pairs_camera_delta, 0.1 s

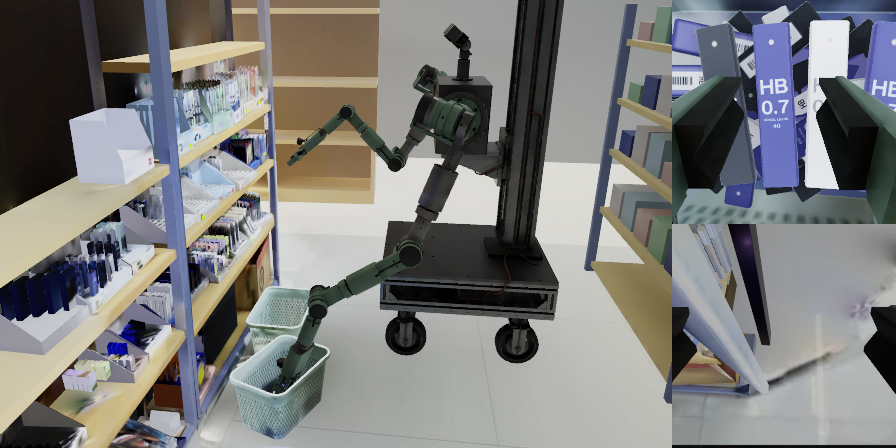R -202 -271 2597, -74 60 30, 10 -34 94, 75. L -167 526 1832, -35 84 41, 48 -22 85, 37. Base. Camera 1194, 0 -94 -34

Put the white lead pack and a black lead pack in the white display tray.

R: position x=+0 y=+0 z=+0 | L: position x=-2 y=+0 z=-1 rotation rx=-0.1 ry=-0.1 rz=+0.2 grip=+1 | base forward=+0 left=+0 turn_left=+0.0
